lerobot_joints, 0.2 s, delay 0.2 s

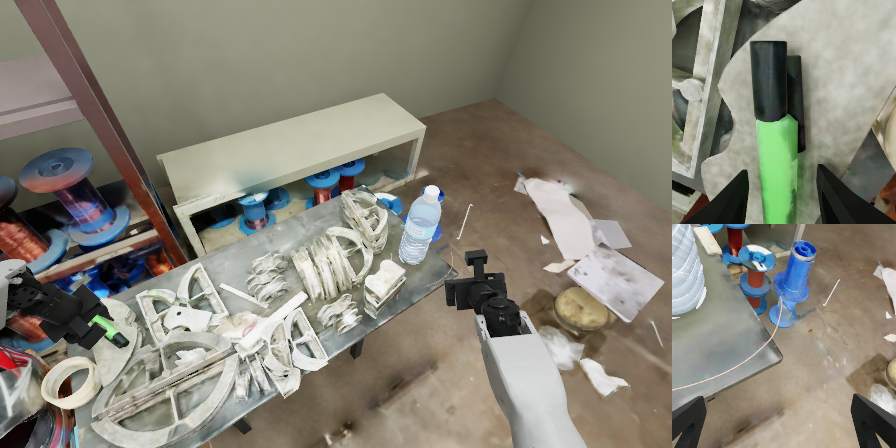R joints 6 -10 1 98 1 -39 0, 593 -292 68, 79 -10 -60, 2 -98 19, 89. L joints 57 80 -92 -83 -17 -28 42, 471 563 82, 9 -16 -98, -81 56 -17, 41. Torso joints -64. Base. Camera 156 60 794, 65 -2 -76, -1 -100 2
{"right_j1.pos": 6.5, "right_j2.pos": -9.5, "right_j3.pos": 0.6, "right_j4.pos": 97.8, "right_j5.pos": 1.2, "right_j6.pos": -39.0, "right_j7.pos": -0.5, "right_grip.pos": 99, "left_j1.pos": 56.8, "left_j2.pos": 79.5, "left_j3.pos": -92.2, "left_j4.pos": -83.1, "left_j5.pos": -17.2, "left_j6.pos": -27.6, "left_j7.pos": 42.3, "left_grip.pos": 46, "t1.pos": -63.6, "forward.pos": 0.0, "left.pos": 0.0, "turn_left.pos": 0.0}

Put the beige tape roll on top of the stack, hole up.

{"right_j1.pos": 6.5, "right_j2.pos": -9.5, "right_j3.pos": 0.6, "right_j4.pos": 97.8, "right_j5.pos": 1.2, "right_j6.pos": -39.0, "right_j7.pos": -0.5, "right_grip.pos": 99, "left_j1.pos": 59.3, "left_j2.pos": 85.7, "left_j3.pos": -90.2, "left_j4.pos": -89.2, "left_j5.pos": -10.3, "left_j6.pos": -23.8, "left_j7.pos": 48.9, "left_grip.pos": 47, "t1.pos": -63.6, "forward.pos": 0.0, "left.pos": 0.0, "turn_left.pos": 0.0}
